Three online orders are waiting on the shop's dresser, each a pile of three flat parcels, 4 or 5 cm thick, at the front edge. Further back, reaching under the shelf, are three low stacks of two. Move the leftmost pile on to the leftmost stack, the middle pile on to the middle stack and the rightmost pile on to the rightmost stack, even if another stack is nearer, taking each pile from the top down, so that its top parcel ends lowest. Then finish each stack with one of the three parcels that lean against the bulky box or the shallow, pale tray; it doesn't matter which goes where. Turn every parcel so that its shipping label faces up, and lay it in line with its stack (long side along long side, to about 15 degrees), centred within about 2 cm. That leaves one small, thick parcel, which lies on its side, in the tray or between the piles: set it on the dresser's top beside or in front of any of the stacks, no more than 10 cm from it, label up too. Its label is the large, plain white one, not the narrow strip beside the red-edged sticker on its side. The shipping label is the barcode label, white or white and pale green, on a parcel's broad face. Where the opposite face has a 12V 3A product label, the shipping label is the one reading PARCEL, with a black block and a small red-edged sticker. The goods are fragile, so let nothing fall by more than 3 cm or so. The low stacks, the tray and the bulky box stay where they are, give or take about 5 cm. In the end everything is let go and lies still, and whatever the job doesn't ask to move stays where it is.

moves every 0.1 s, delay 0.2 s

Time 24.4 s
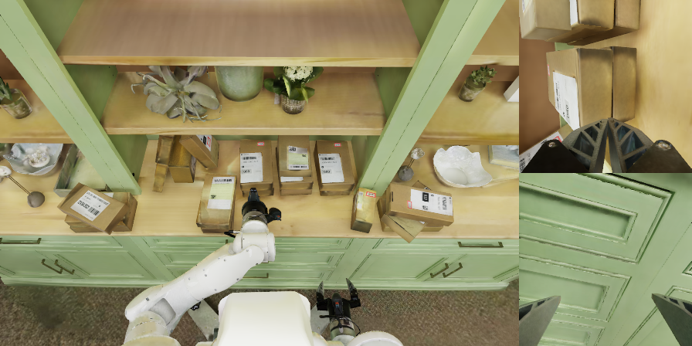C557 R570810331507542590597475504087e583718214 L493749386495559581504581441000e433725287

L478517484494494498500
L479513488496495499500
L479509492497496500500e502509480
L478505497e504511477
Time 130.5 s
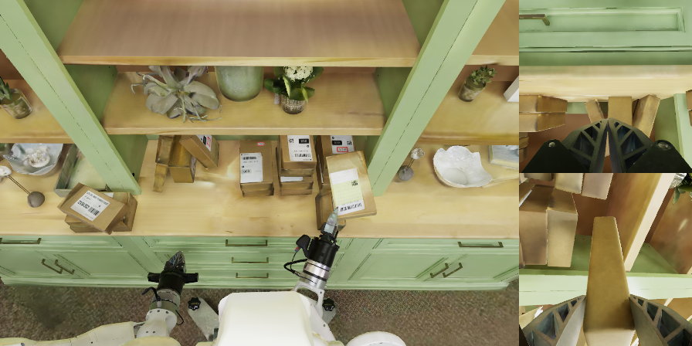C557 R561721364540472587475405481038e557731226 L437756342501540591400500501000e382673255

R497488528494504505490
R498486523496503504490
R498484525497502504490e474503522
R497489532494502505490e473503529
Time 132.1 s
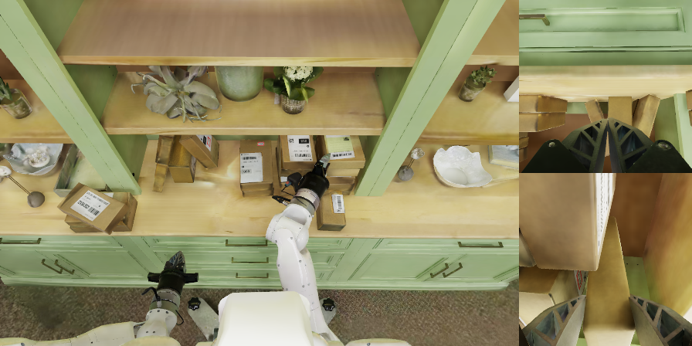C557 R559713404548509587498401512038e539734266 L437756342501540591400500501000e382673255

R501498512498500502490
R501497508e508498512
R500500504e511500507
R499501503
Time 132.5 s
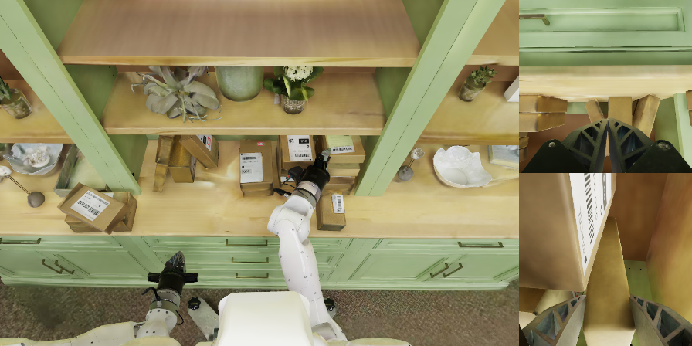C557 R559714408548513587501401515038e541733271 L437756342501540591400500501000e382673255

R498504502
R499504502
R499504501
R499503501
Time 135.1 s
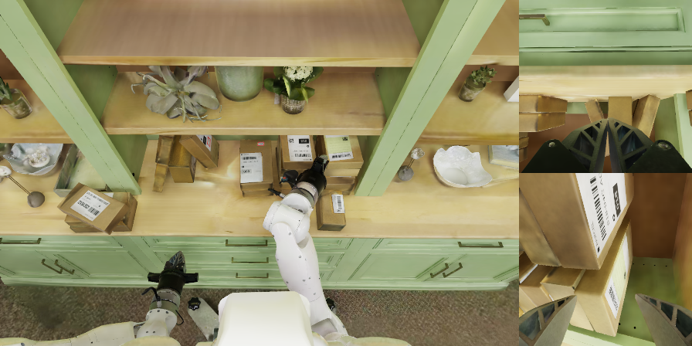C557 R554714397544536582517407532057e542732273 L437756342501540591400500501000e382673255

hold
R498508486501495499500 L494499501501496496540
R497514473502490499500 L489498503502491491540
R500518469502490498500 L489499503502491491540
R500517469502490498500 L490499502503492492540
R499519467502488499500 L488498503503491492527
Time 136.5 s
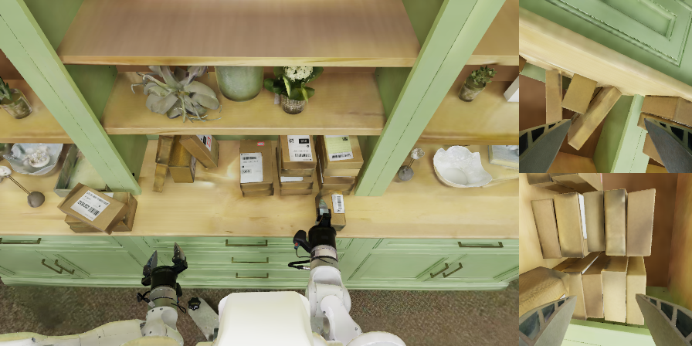C557 R550730365504522597502402522057e577724221 L424753345480531593411535469069e383679257

R502521465502488499500 L489498503505492491500
R503523465501489499500 L488499502505491491500
R503523465501489499500 L484499501506489490500e507523462
R501523465501489500500 L481499501507488490500e510526459
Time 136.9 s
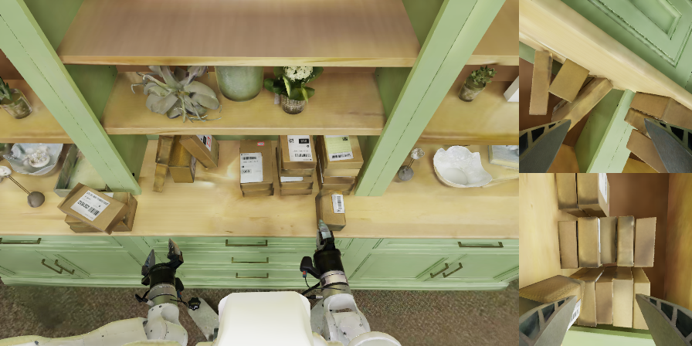C557 R549736351487517598498401517057e586709206 L421752347474528592419546463069e385684253

R502522466501489500500 L478499500506488490500e512525460
R502515479500494499500 L477500499506487490500
R503508492 L480498502509487489500
L480498503510487488500e528535463
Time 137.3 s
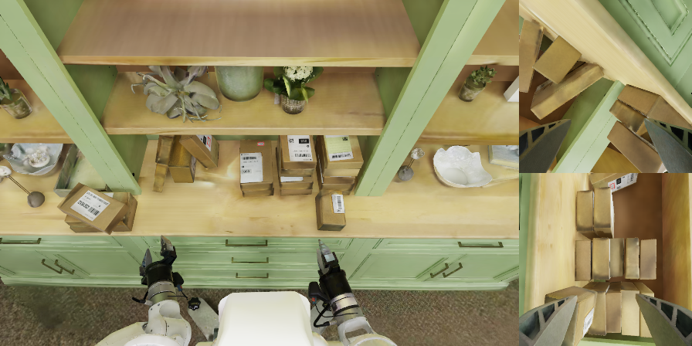C557 R549743340474515595496401514057e591698201 L414751348464524590433561457069e390694240

L478498502510486488500
L477498502511486488500
L479497504511487488500e536532477
L478497503512487488500e540532480
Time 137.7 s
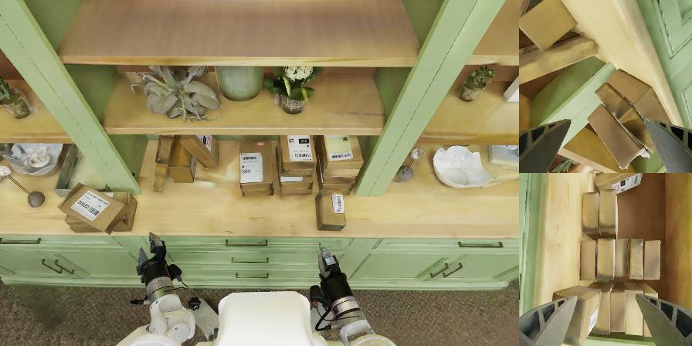C557 R549744339474515595496401514057e592697201 L407750349452518586453577457069e400706229

L478497502512487489500
L479498503512487490500
L480496505514488490500e541528497
L479497504514488490500e544527499
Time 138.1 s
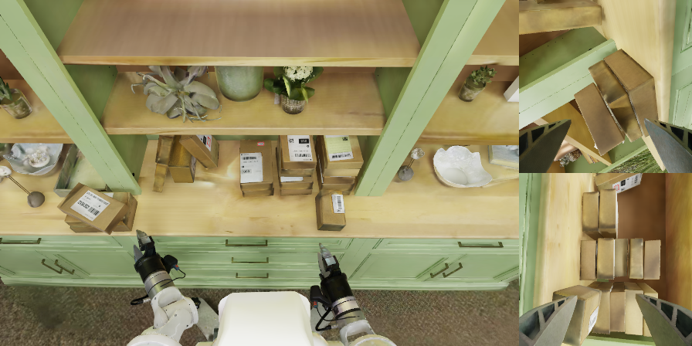C557 R549744339474515595496401514057e592697201 L399748351440512579472590465069e414718223

L478498502514488490500
L480497503513489491500
L483498503511491493500e541519508
L487497503509493495500e543516507
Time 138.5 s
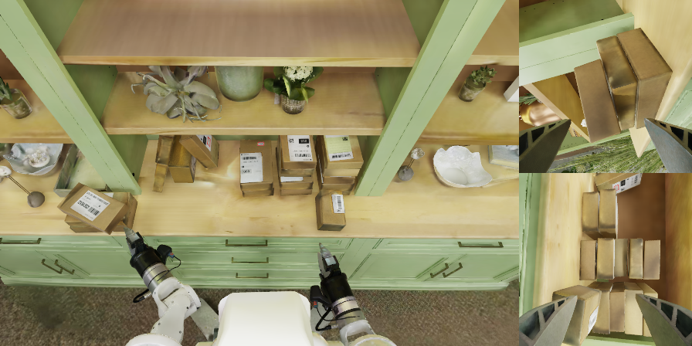C557 R549744339474515595496401514057e592697201 L391747352430506571489598481069e429727224

L490501498505494497500
L492500499505496498500
L493499501505497497500e527507506
L493499501505496497500e532507507
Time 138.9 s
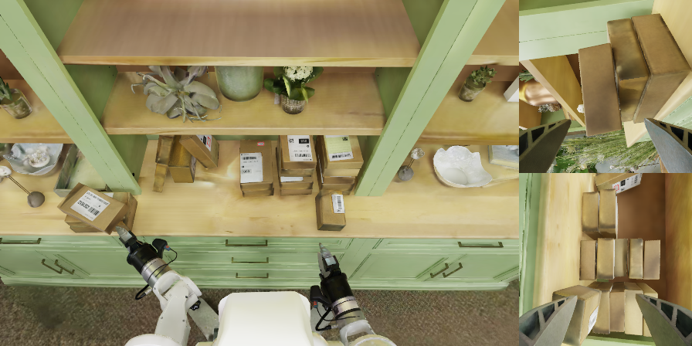C557 R549744339474515595496401514057e592697201 L387746353425503566495599490069e441732227

L491500499505495497500
L492500501505496497500
L493499501505497498500e526504510
L496499501503498499500e529503508
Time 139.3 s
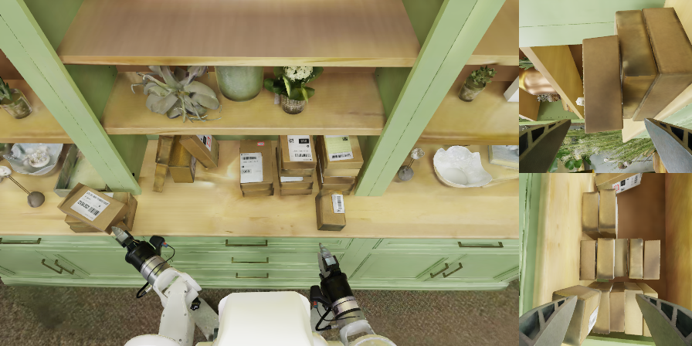C557 R549744339474515595496401514057e592697201 L384746354422501562499600497069e450734230

L496502497501497498500
L498501499
hold
hold
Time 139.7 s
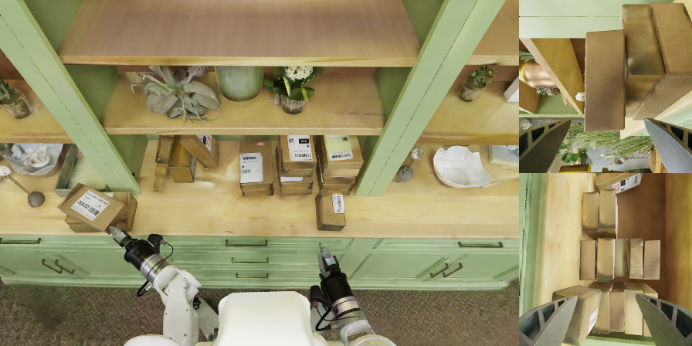C557 R549744339474515595496401514057e592697201 L383746354421501561501600500069e456735233

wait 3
L494499507500499501500
L488499513500498501500
L490498510
L491498508e509502513
L490500508e511502513
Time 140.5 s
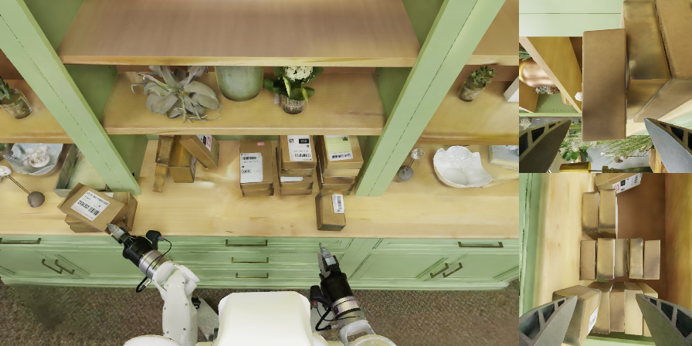C557 R549744339474515595496401514057e592697201 L380745357419500559500600500069e456736236

L489500506
L493500504
L495499504
L495500504
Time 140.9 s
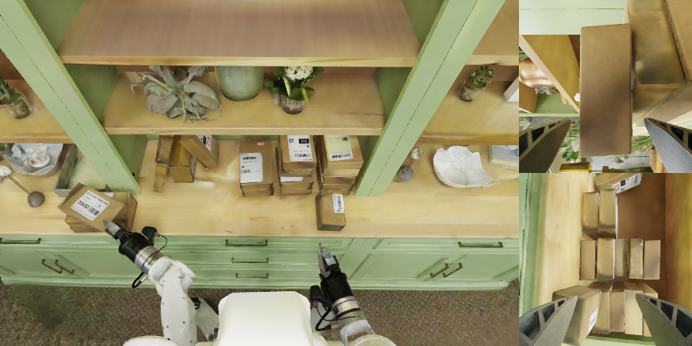C557 R549744339474515595496401514057e592697201 L377745360419500559500600500069e458737241

L494500505e504501508
L494500505e504501509
L493500504
L495500503
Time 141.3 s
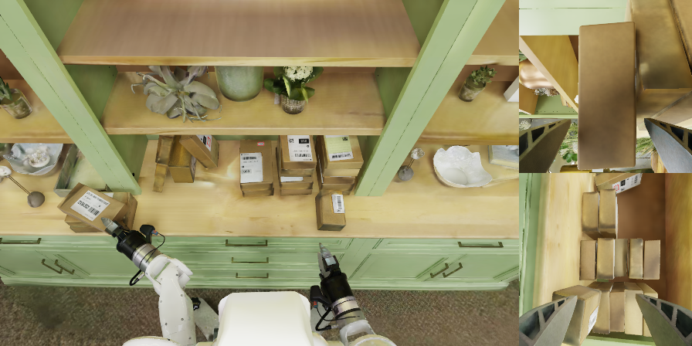C557 R549744339474515595496401514057e592697201 L375745362419500559500600500069e458737242

L497499502
hold
hold
hold
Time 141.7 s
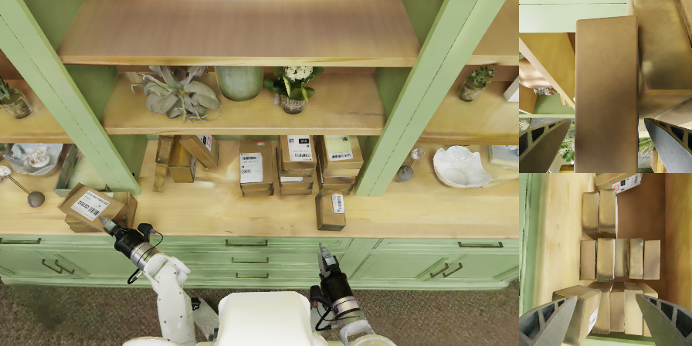C557 R549744339474515595496401514057e592697201 L373745362419500559500600500069e458737244

hold
L500500500500500500460
L500500500500500500460
L500500500500500500460
L500500500500500500460
L500500500500500500460
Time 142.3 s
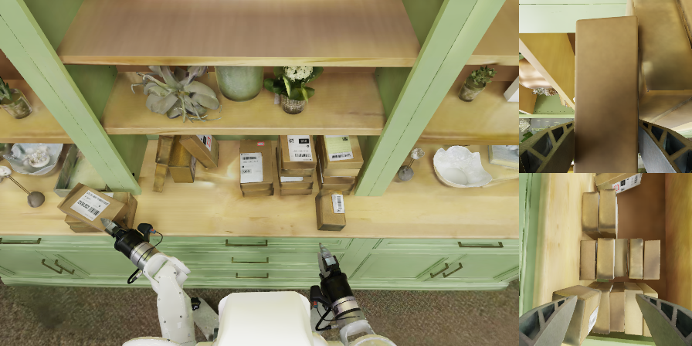C557 R549744339474515595496401514057e592697201 L373745362419500559500600500043e458737244

L500500500500499500460
hold
hold
hold
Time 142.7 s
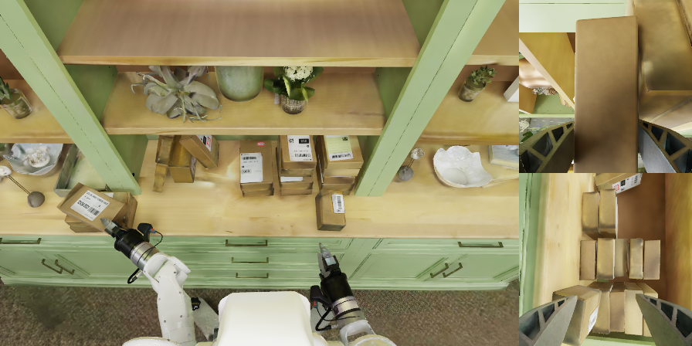C557 R549744339474515595496401514057e592697201 L373745362419500559500600500043e458737243

hold
L506491498500501501490
L511483496501503501490
L520480492502505502490
L527482489503506503490
L532485488503507503490
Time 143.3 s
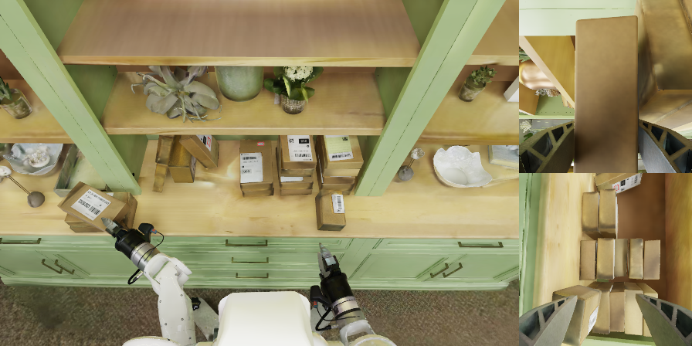C557 R549744339474515595496401514057e592697201 L377741361421499561499600501043e459736239

L533485487503507502490
L524489490502505502490
L524488491502506502490
L529486491503507502490
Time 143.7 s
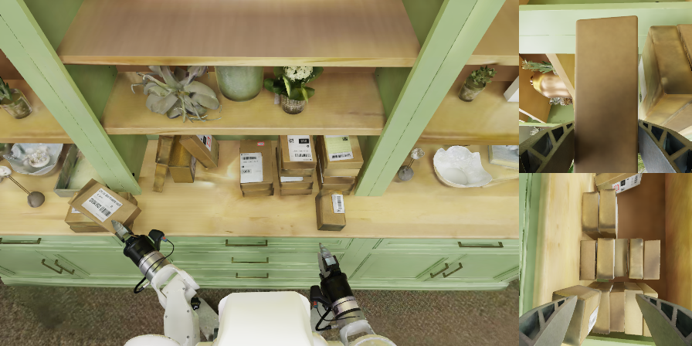C557 R549744339474515595496401514057e592697201 L389736356427494568496600505043e462733229

L526488492502506502490
L527491493502507502490e496490479
L531488492503508503490e494488476
L527490494503507502490
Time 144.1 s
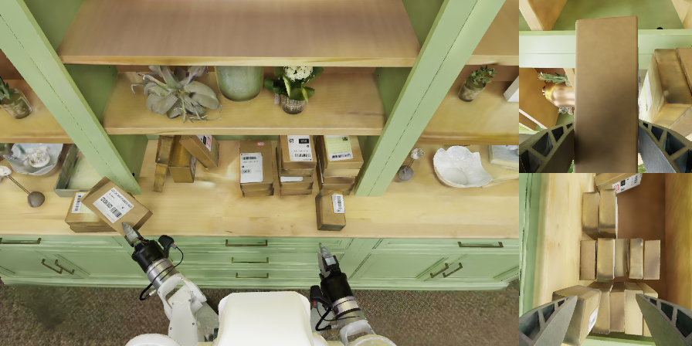C557 R549744339474515595496401514057e592697201 L399731353433490574494599508043e463730221

L528491495503508501490
L533490496503510502490
L530491497503509502490
L530493499503509502490
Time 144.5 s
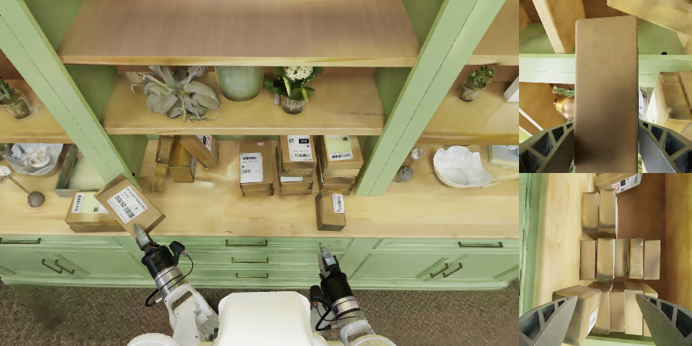C557 R549744339474515595496401514057e592697201 L412728351443485581492599513043e462726214

L534493501503510502490
L531495501503509501490
L530497504503509501490
L534499508503510501490e487501500
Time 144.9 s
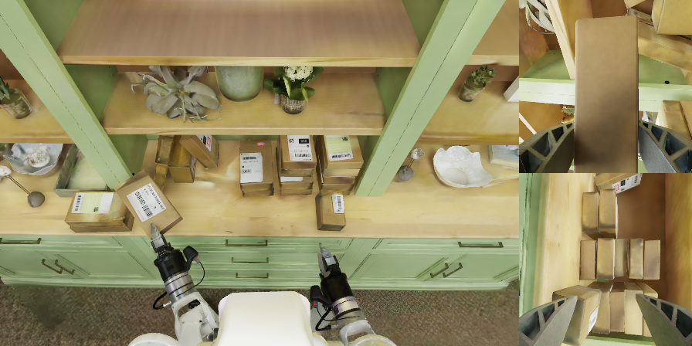C557 R549744339474515595496401514057e592697201 L425725351456480587492598519043e459723209

L523500506501507501490e489501501
L523501508501506501490
L529502512502508501490
L524501510502507501490
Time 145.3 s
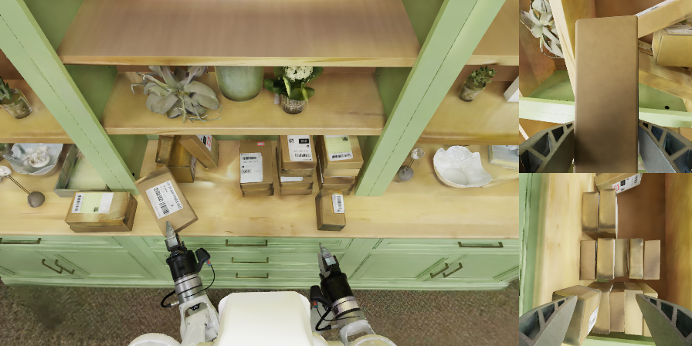C557 R549744339474515595496401514057e592697201 L434726353463478591493598520043e457723209

L522502511502505501490
L527504516502506501490
L526504515502506500490
L524503515502506501490e494509514
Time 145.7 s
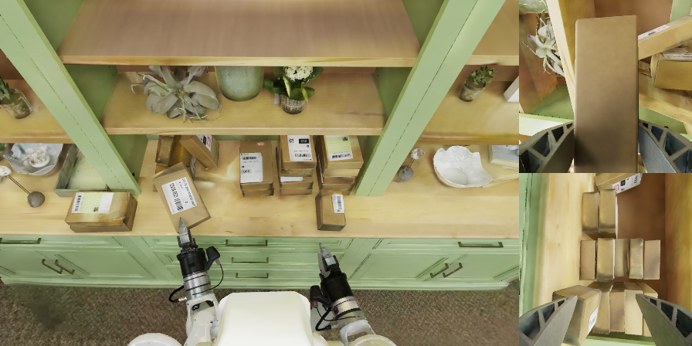C557 R549744339474515595496401514057e592697201 L445729359473477593494597523043e456726213

L528506517501507501490e493510516
L526505516501506501490
L526506517501506500490
L528507520501506500490
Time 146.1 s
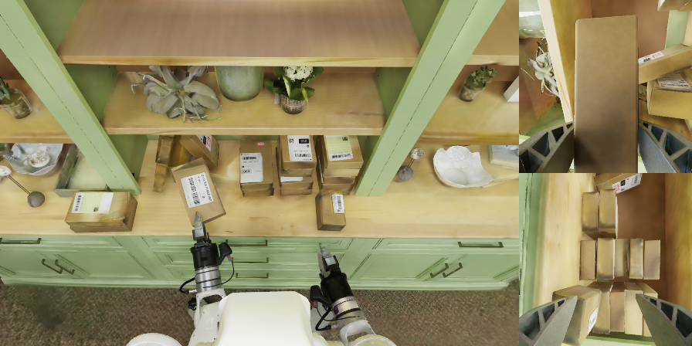C557 R549744339474515595496401514057e592697201 L455732365481475595495597524043e455729219

L529507521501506501490
L517502512504510479490
L506498504507513457490
L497496500507512450490
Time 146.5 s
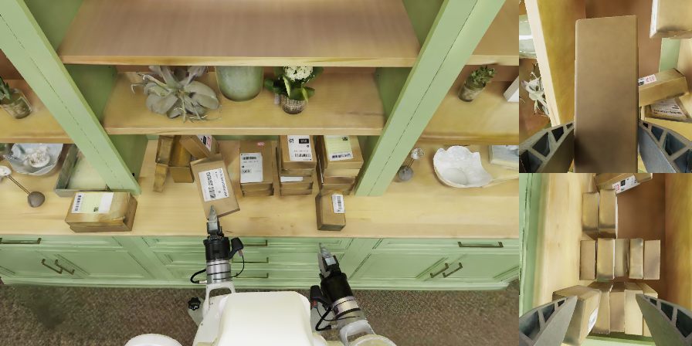C557 R549743339474515595496401514057e592697201 L465735372489476596510596525043e456732224

L497498499507512449490e501499499
L496498499507512450490e499500499
L499497500507513450490
L498498500506513450490
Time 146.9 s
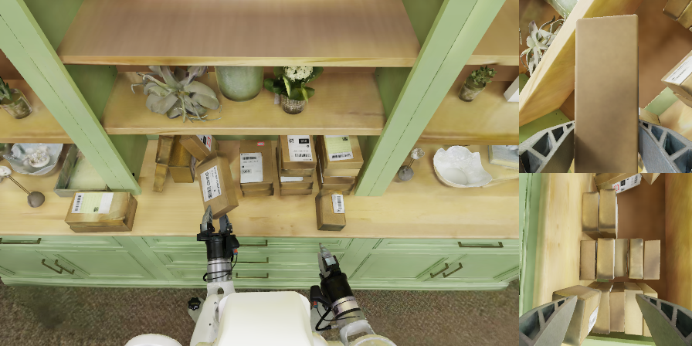C557 R549743339474515595496401514057e592697201 L465735372489474596577559525043e458732224

L497498499506513450490
L498498499507513450490
L499497500507513450490
L501498500507513451490
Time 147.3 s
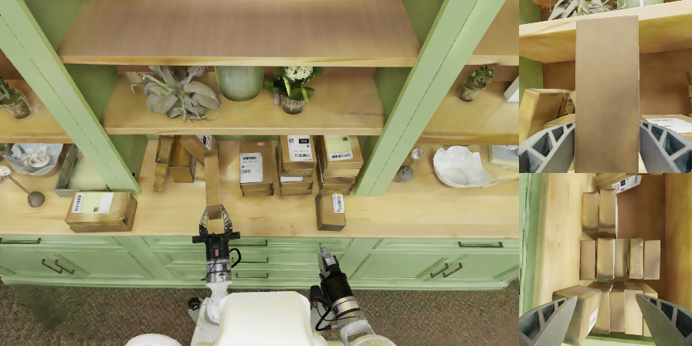C557 R549743339474515595496401514057e592697201 L464735371488475596599487509043e457732224

L502497500507513454490
L502497500505508471490e483502505
L501496500505509469490e484502505
L503497501506512460490
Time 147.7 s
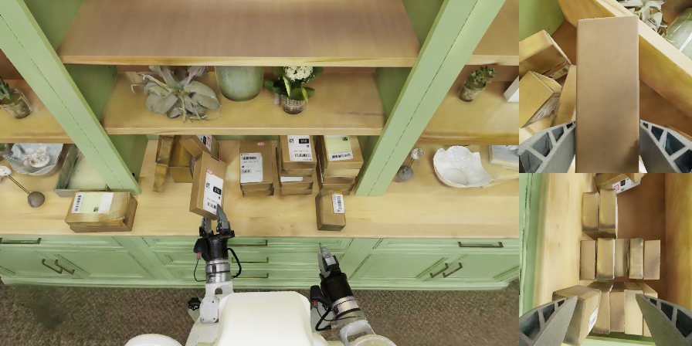C557 R549743339474515595496401514057e592697201 L464735371487475596573432492043e452732225

L501496500505508470490
L501496500505508468490
L501497500506512456490
L509497510501507472490
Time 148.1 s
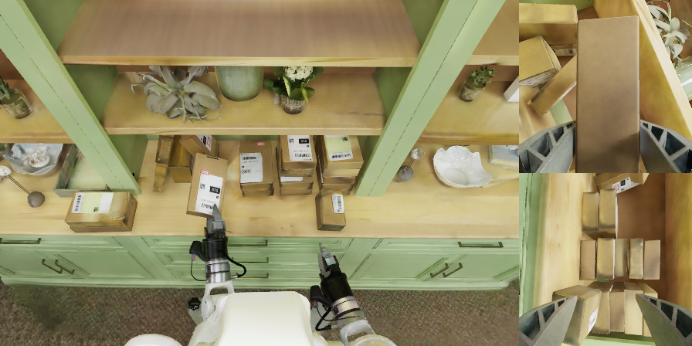C557 R549743339474515595496401514057e592697201 L465735372488475596529406479043e450733227

L519498520495501493490
L528494524494500499490
L528490524494500499490e508507523
L528490525494500500490e507507525
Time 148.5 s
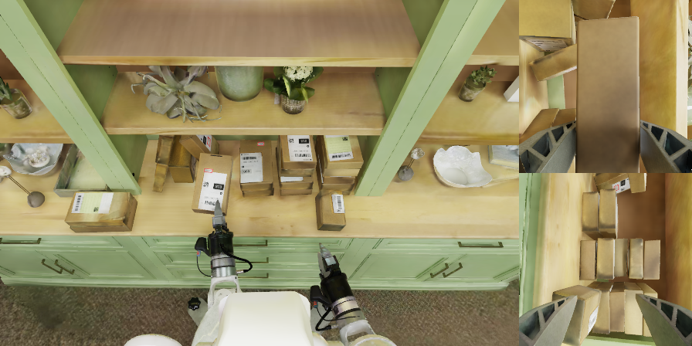C557 R549743339474515595496401514057e592697201 L471736378488483598504401484043e454734231

L528487523495501500490
L527487523495501499490
L526486524495500499490
L526485524495500500490
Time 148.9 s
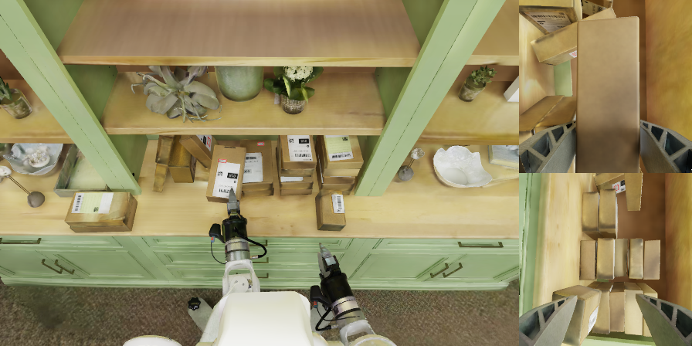C557 R549743339474515595496401514057e592697201 L481734387488494599504400494043e459736240

L528488524495500500490
Re501501501 L517491514e505501521
L518492515497500499490
Re500501500 L511496511e499500518
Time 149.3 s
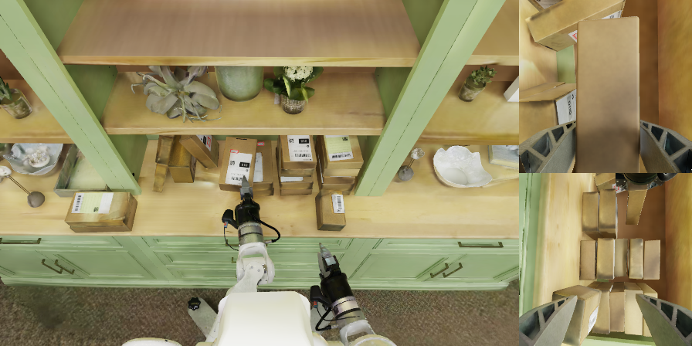C557 R549743339474515595496401514057e592697201 L491731395488501599503400502043e464737250

L517491514498501499490
L519497518496500500490
Re500501500 L515495513e505498520
L514495511498500499490
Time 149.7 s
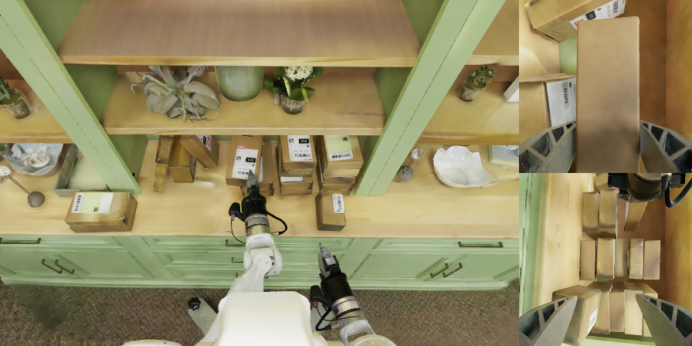C557 R549743339474515595496401514057e592697201 L496732401487508599503400509043e466736257

L513499513497500500490
L515498513498500499490
L512498511498500499490
L509500509e501497515
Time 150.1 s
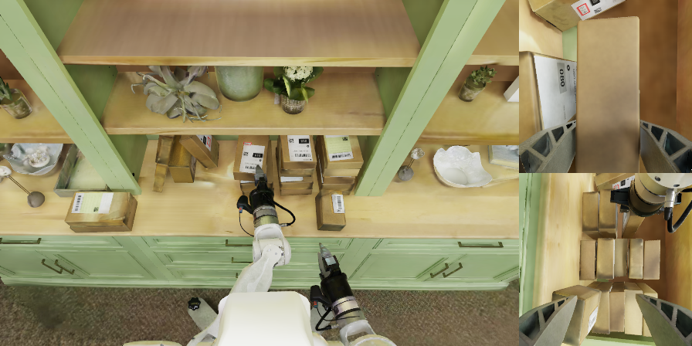C557 R549743339474515595496401514057e592697201 L502732406487513598502401513043e469735265

L506498507e497498514
L504501504
L502503503
L500505502
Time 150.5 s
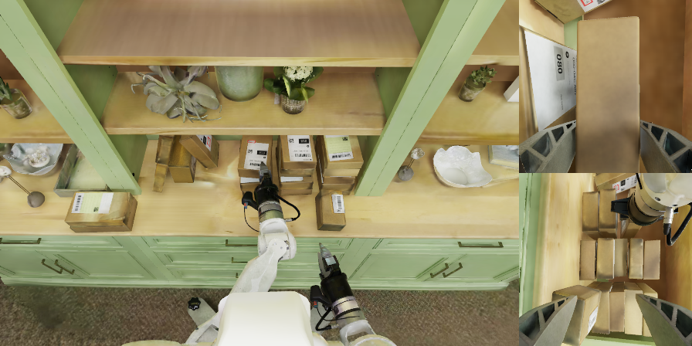C557 R549743339474515595496401514057e592697201 L504733408487514598501401515043e470734269

L499504502
L498504502
L499501501
hold
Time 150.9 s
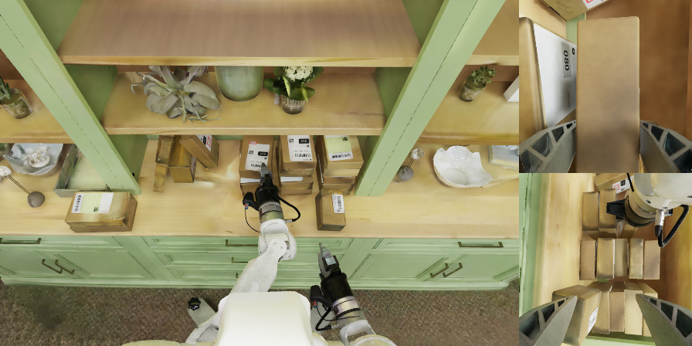C557 R549743339474515595496401514057e592697201 L504736409487514598502401514043e470734269

hold
hold
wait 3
L499500502493499498521
L499502503487499496521
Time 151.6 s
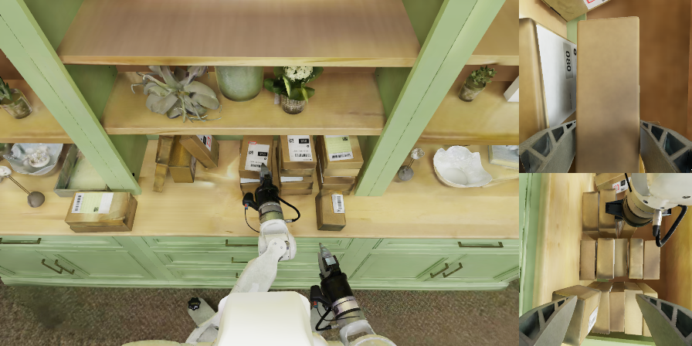C557 R549743339474515595496401514057e592697201 L504736409487514598502401514043e470734270

L498504503484499495518
L499500503486500496500
L501496494493500497500e493498510
L502497484e489504498
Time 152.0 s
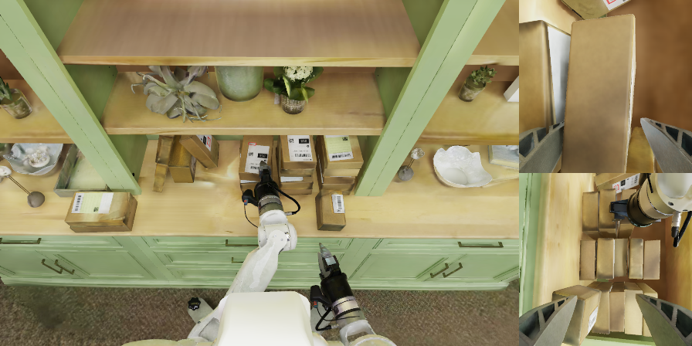C557 R549743339474515595496401514057e592697201 L503737409487535593495406535063e471733273

L505501478
L505503476
L503503485
L503503487
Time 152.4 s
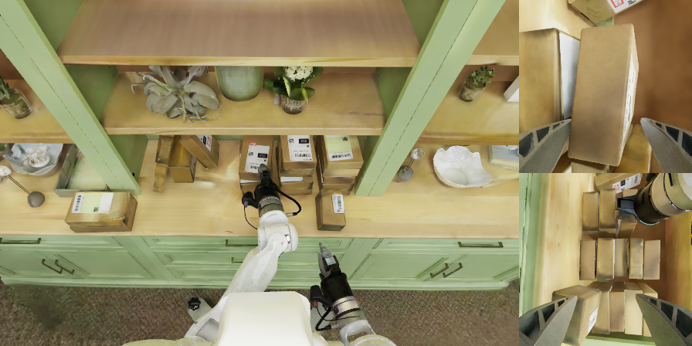C557 R549743339474515595496401514057e592697201 L504736403487535593495406535063e469733272

L502502486
L503503485
L502505490
L502496492
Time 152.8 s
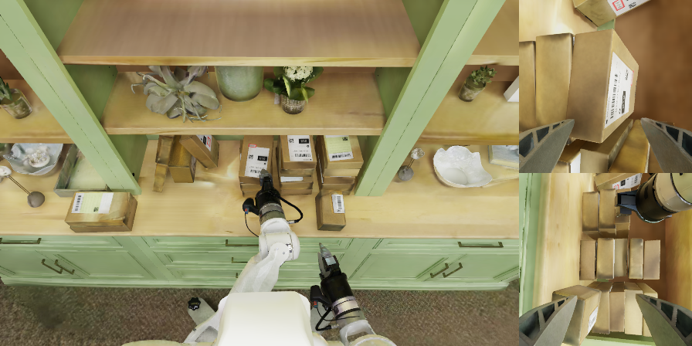C557 R549743339474515595496401514057e592697201 L505735398488535593495406535063e468734268

L502488491
L502490494
L503498497
L502504499
